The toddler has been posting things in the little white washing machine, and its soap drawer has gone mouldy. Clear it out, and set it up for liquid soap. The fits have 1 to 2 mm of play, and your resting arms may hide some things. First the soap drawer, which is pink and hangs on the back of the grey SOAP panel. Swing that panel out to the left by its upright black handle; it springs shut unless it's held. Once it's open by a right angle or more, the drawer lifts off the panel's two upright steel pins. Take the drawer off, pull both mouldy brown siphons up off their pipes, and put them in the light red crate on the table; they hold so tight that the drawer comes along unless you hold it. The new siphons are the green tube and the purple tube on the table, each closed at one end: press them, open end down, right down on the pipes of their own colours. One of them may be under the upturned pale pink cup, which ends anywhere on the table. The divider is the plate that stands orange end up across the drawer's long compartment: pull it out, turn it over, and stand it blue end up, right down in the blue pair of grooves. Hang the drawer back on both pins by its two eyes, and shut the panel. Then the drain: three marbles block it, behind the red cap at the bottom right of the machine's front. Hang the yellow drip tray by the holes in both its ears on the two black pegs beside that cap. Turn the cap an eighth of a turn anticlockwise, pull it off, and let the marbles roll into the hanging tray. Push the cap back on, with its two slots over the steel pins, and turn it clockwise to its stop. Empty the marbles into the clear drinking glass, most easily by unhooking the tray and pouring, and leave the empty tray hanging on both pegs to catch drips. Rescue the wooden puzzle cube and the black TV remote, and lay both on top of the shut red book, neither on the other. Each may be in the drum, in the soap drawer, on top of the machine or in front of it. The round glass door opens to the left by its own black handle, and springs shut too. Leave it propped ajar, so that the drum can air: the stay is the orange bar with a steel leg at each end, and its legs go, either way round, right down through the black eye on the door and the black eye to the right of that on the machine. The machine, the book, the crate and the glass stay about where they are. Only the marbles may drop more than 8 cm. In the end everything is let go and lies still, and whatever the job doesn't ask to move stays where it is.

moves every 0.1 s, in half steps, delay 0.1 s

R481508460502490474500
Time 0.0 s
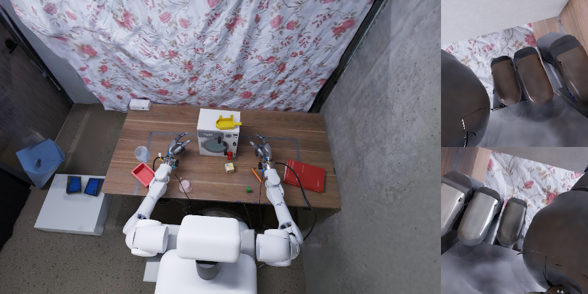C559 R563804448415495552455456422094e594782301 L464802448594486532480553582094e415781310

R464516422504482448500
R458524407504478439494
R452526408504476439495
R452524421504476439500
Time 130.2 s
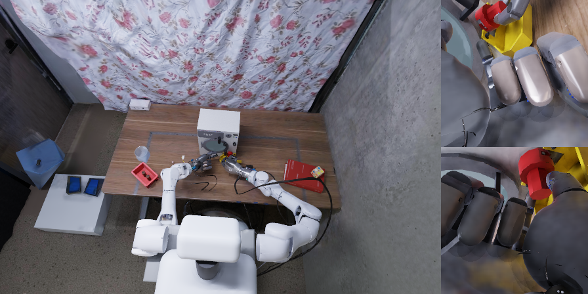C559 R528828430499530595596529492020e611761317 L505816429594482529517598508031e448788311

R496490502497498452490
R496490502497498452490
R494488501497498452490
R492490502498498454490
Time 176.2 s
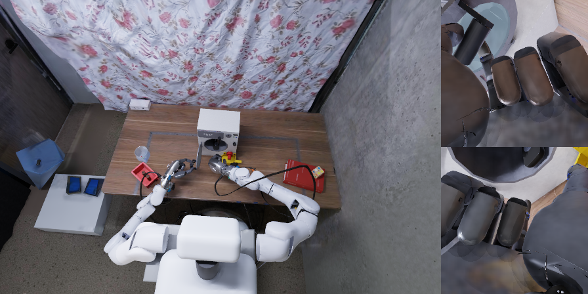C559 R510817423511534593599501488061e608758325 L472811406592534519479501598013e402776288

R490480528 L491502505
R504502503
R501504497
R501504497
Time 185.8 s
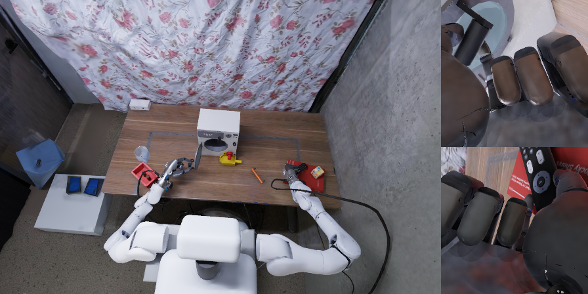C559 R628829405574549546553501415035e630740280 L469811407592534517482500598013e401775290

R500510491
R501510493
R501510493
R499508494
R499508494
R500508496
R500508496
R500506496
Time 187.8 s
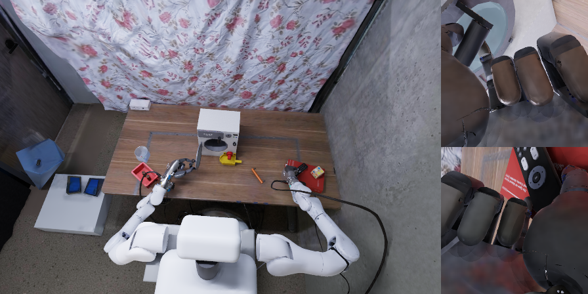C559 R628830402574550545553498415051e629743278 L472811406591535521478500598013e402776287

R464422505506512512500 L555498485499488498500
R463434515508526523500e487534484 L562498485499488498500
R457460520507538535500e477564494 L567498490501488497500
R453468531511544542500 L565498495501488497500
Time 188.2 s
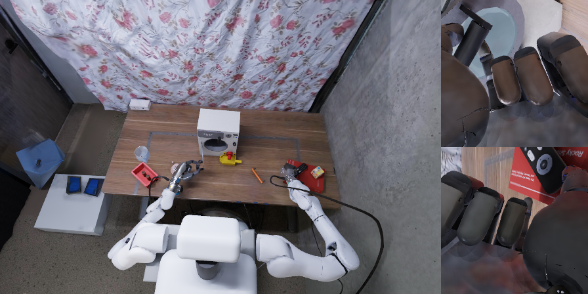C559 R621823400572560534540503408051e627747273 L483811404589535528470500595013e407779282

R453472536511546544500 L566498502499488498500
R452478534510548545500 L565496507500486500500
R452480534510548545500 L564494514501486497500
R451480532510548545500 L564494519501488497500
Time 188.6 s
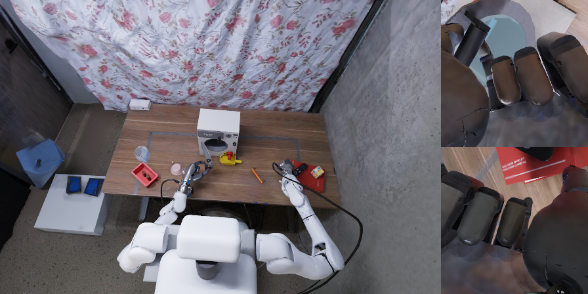C559 R614822402561578515508512401051e621760275 L494812405586536536462500592013e415784279

R453480531510548545500 L562494524502488499500
R454480529510548545500 L559494526502488499500
R456482528510548545500 L553496529501488497500
R456482528508548545500 L547496530499488498500
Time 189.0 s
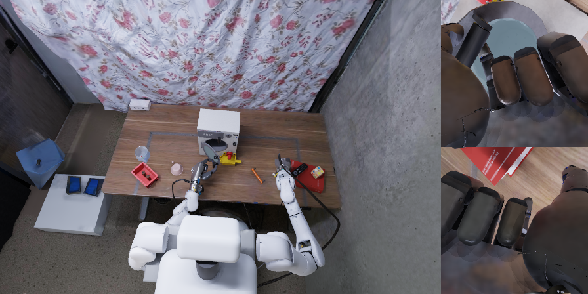C559 R604822405536593500470512405051e609774280 L505811409583535544453500588013e426788281

R450486521511548546500 L538496530500490500500
R445490515512550545500 L532494526502492499500
R428504499512550545487 L519496515
R414510491515548546487e407538494 L509498504
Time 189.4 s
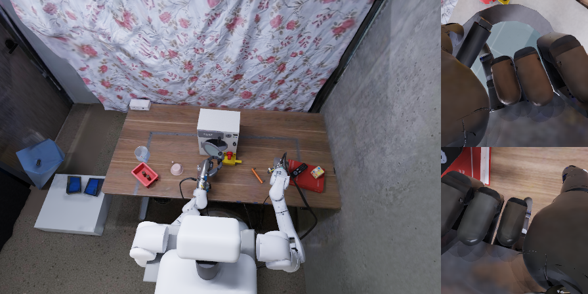C559 R593823408504600498437501422051e594785285 L513811415579535550447500585013e436790285

R400518478515546546483e395532476
R398526470514548544489
R437516479509528527500
R482504491503508510500
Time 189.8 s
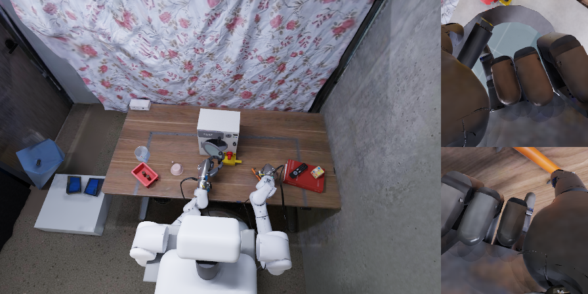C559 R572828403472595512417482448029e571792281 L514811416579534550447500584013e437791286

R515490503
R516488505
R514488506
R514490506
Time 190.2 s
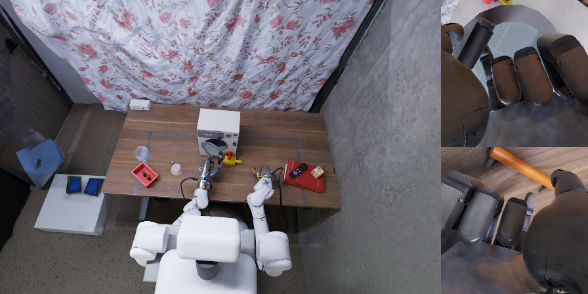C559 R570829402470594513417480449029e568793279 L514811416579534550446500584013e437791286

R511492503
R507494501
R505496502
hold
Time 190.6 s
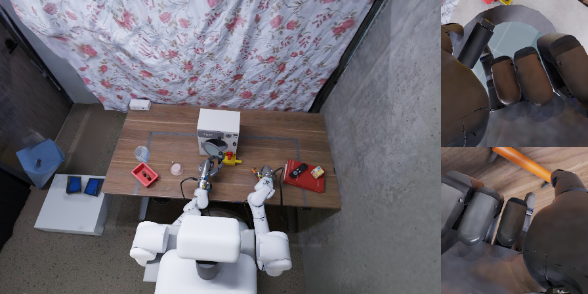C559 R571828403470594514416481449029e568793279 L514811416579534550446500584013e437791286

hold
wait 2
R502530508
R505558518
R502566512
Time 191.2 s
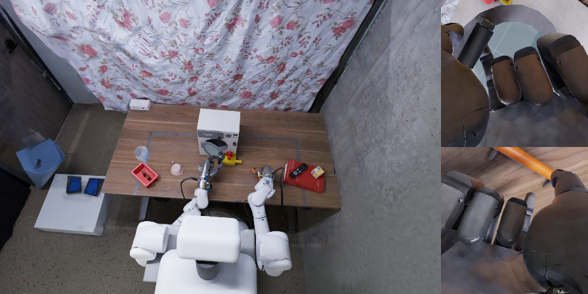C559 R572831405470594515416481449029e568793280 L514811416579534550446500584013e437791286

R503560505
R501546502
R499538498
R498520496
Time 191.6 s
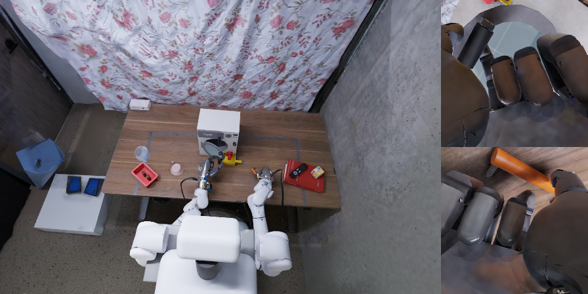C559 R573841407470594515416482449029e566793280 L514811416579534550446500584013e437791286

R497512495
R496512493498500501479
R496512493498500501479
R497508495
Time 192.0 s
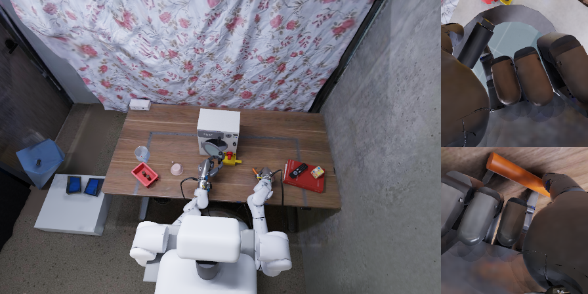C559 R573842407471594515416482449011e565793279 L514811416579534550446500584013e437791286

R495508496
R495508496
R498506496
R498506496
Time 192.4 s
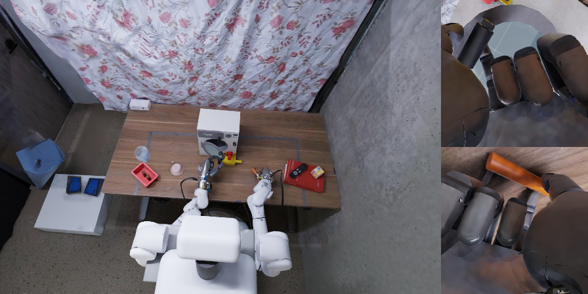C559 R573842407471594516416482450010e565793279 L514811416579534550446500584013e437791286

R496506497
R498506496
R498506496
R498506496
R498506496
R498506496
R498506496
R498506496
R498506496
R498506496
R498506496
R498506496
R496490497
R496474497
R497460499
R501448506
R501460511
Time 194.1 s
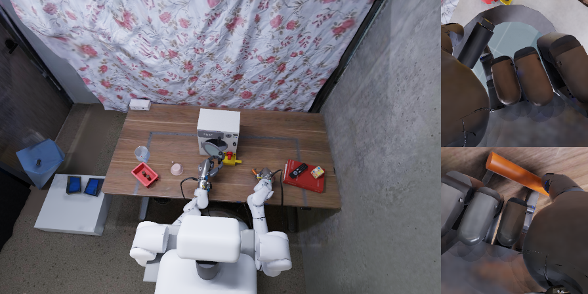C559 R572839404470594513416480450010e566793279 L514811416579534550446500584013e437791286

R501478511
R501488506
R501490506
R501490506
R501490506
R501490506
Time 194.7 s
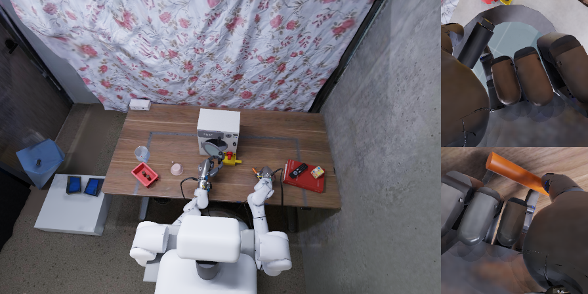C559 R572836405470594514416480450010e566793280 L514811416579534550446500584013e437791286

R502494504
R502496504
hold
hold
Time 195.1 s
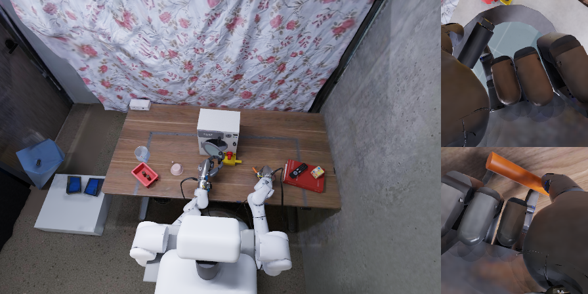C559 R572835406470594514416481450010e567793280 L514811416579534550446500584013e437791286

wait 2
R492492502498482479500
R484482504497462459500
R472478508497452454500
R473478505497452454500
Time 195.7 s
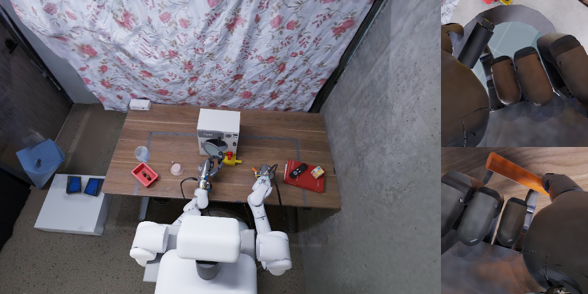C559 R572832406487599509423496436010e574792281 L514811416579534550446500584013e437791286

R476478506496452453500
R474478507497450452500
R474474507497450452500
R473474505496452453500
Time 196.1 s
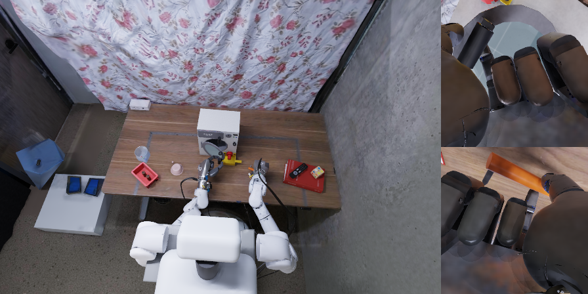C559 R568828408514599508447514416010e585789283 L514811416579534550446500584013e437791286

R472470508496452453500
R472468508497452454500
R471464509498452454500
R471462509497452452500
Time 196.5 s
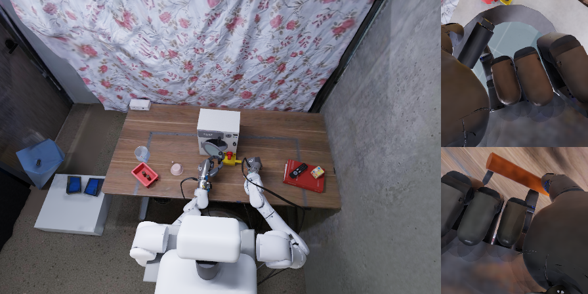C559 R563822409546587516490523403010e598782289 L514811416579534550446500584013e437791286

R467460510496452453500
R468456512497452454500
R467450515497450454500
R466450513496450453500
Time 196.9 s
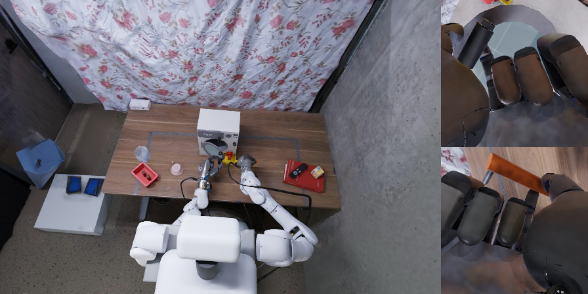C559 R557816410563571531526518405010e606775297 L514811416579534550446500584013e437791286

R465448516497452452500
R465446516498452454500
R465448516498454454500
R468450517499456451500
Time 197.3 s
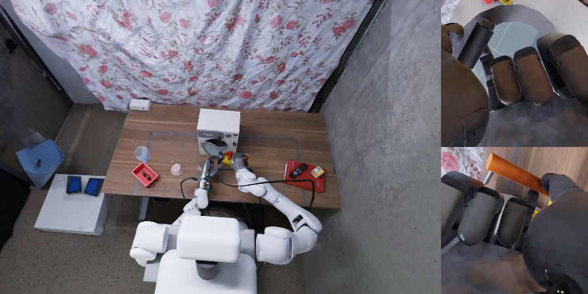C559 R550806412569547555564496423010e610766311 L514811416579534550446500584013e437791286

R467456515501456450500
R465458516504454451500
R469462514504456451500
R468464512505458450500
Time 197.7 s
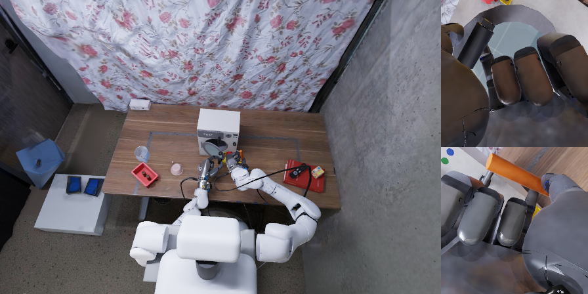C559 R544799414561523576579469446010e608759323 L514811416579534550446500584013e437791286

R470466511507458449500
R472472510506458447500
R472476510508460446500
R472478510511460447500e487438557
